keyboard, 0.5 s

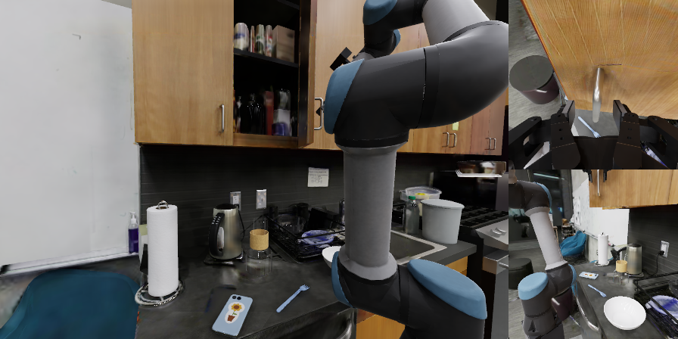R 222 -162 665, -67 75 1, 1 0 100, 45. Camera 455, 0 6 100, 100 -1 0

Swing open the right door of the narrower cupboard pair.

> d38 r42 s1
